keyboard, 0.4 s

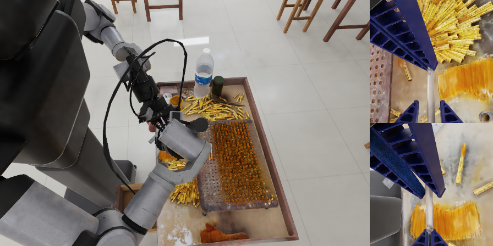R -50 719 354, -21 85 49, 98 21 6, 5. L -56 720 395, 43 63 -65, -85 53 -6, 21. Camera 825, 0 85 53, 100 0 0

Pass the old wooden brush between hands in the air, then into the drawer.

R> a2 s25 x5 L> a11 r17 w47 i1 q2 j2
